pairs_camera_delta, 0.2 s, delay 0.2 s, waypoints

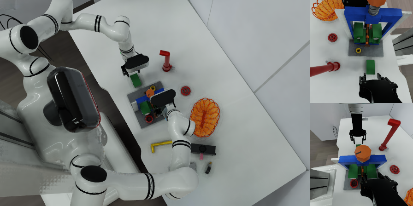R 33 10 1323, -19 -21 96, 92 -39 10, 47. L -100 -142 1390, 6 40 92, -92 39 -10, 46. Camera 1347, -1 -27 -96

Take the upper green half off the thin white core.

R: position x=+0 y=+0 z=+0 rotation rx=+0.0 ry=+0.1 rz=-0.1 grip=-47 | L: position x=+0 y=+0 z=+1 rotation rx=+0.0 ry=+0.3 rz=-0.4 grip=+1
